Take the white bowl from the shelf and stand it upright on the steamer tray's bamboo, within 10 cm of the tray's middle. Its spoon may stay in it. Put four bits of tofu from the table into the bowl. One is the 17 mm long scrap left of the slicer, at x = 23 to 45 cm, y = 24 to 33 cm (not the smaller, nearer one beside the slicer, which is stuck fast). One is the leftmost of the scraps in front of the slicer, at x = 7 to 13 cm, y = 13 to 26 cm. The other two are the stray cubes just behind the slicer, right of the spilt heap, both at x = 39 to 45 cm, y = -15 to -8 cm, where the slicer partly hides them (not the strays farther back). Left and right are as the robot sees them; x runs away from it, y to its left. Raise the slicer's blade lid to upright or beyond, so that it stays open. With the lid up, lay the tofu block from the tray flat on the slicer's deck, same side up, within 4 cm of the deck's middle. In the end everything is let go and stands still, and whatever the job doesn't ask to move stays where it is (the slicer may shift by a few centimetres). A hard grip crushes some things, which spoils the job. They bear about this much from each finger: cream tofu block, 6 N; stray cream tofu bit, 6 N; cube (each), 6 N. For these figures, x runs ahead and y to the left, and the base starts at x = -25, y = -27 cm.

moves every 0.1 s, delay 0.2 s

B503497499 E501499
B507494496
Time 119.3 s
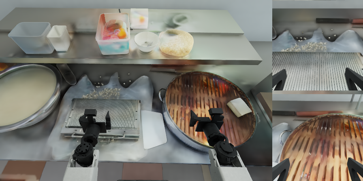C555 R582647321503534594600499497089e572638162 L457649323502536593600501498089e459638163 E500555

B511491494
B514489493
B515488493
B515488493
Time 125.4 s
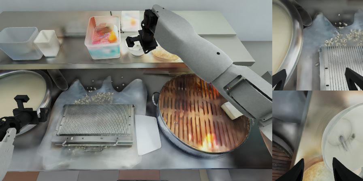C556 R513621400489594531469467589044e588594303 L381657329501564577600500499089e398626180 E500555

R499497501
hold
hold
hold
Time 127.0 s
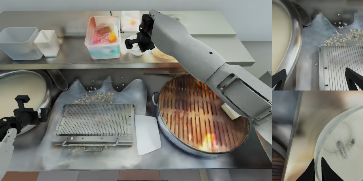C556 R511626405488594533469465588007e584594304 L381657329501564577600500499089e396624179 E500555

hold
hold
R500495499
R500490498
R500483497
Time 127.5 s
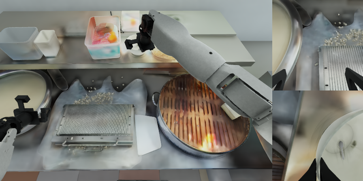C556 R511627405489594533469465588005e585594304 L381657329501564577600500499089e396624179 E500555

R501481496
R502484499
R502488502
R502494502
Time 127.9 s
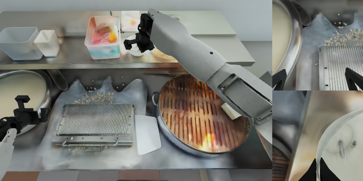C556 R511624402489594532468467589005e585593304 L381657329501564577600500499089e396624179 E500555

R501496502
R501495502
R501496501
R501497501
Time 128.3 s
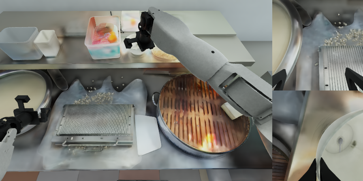C556 R511623402489594532468466588005e586593304 L381657329501564577600500499089e396624179 E500555

hold
hold
hold
hold
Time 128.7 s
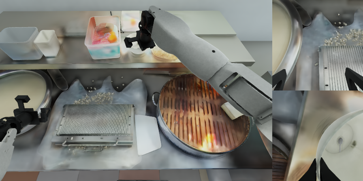C556 R511622402489594532468466589005e587593304 L381657329501564577600500499089e396624180 E500555

R502499485 L514501507500500500460
R504498471 L527503513500500500460
R506501462 L538502518500501499460
R508505474 L527498514501500499476e501505511
R512507474 L522498514500501501492e495500512
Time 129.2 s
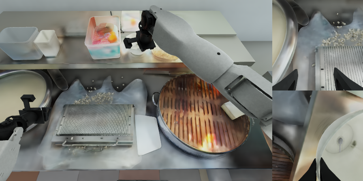C556 R511618394488594533469465588005e592594302 L389659332501565576600500499038e397625182 E500555

R515506470e533500490 L525500515499503502500
R517504464e538498489 L529500518500503502500
R515501481 L521498513
R519498487 L516499511499504502500e486492513
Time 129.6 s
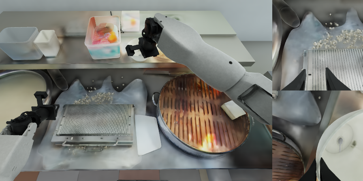C556 R515622381488594531468467589005e602596298 L399660337502566576600501497030e397626187 E500555

R523500480 L517502511497506504500e477485517
R527502472e538496485 L522502514496509504500
R522504483e529492490 L511497512499505503500
R525508487 L509499510498506503500
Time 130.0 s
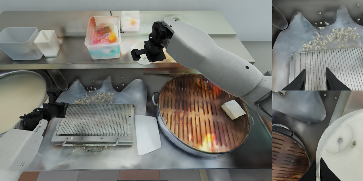C556 R522618374487594533468465588005e613595294 L408662340506568573599504489030e393625192 E500555

R526506485 L514504508496509505500e477481520
R529506479 L516506509495511506500e471475526
R524508486 L506497510497507505500
R524514486 L505495512498507505500
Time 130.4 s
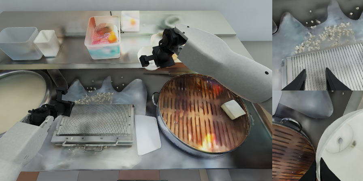C556 R532620367488594533468465588005e623594289 L416666342511573567597507477030e387620199 E500555

R524518483e526499480 L511500512497509505500
R527519478e530499476 L518506510495511505500e483481529
R525515486 L507500510497506504500e484481523
R523515488 L504494513498506504500
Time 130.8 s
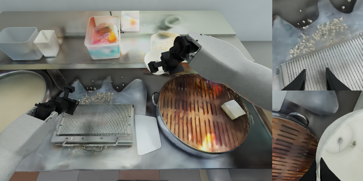C556 R541625360488594532468466588005e633594282 L421668344514577562593511465030e381614207 E500555

R522519484 L507496514498508505500
R525522479 L515501512496511505500
R523518485 L511500510497507504500e493488523
R523520485 L508497513498506504500e493487524
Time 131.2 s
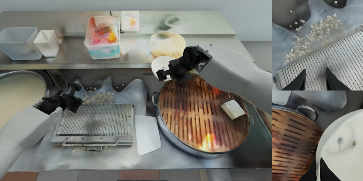C556 R548629356488594533469465588005e640594275 L424669347516580557588514455030e378610215 E500555

R523520482 L509497514497509505500
R526521480 L511497516497510506500
R523518485 L509495514499506504500
R523518485 L511497512498507503500
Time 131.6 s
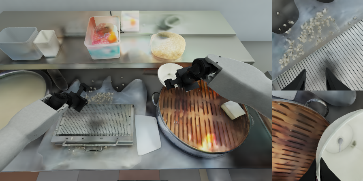C556 R558636349488594533468465588005e648595264 L430671349518585549580517442030e376606225 E500555

R522520482 L514503510496509504500e501493526
R526522479 L515503513496510505500e502492530
R524518485 L511496514498507504500
R523518484 L510495516498507505500
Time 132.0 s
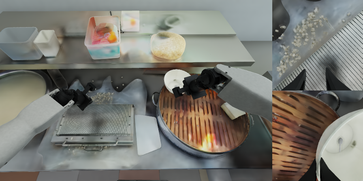C556 R565642344488594533468465588005e654593256 L435674351519588543573516434030e377605232 E500555

R522520481 L514498515497509504500
R526521479 L518501514496510504500
R524517484 L513498512498507503500
R523518484 L512496514499507504500e505492525
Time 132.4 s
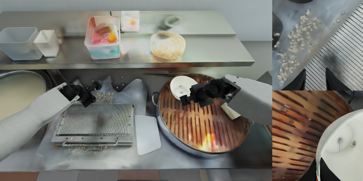C556 R575649337488594533469465588005e661590246 L441676354519592534562516423030e379603242 E500555

R521521482 L515500513497509505500e507491529
R525523480e512493473 L517502515496511506500
R521518485e508495480 L514496517498508503500
R518524485 L518494518498508503500
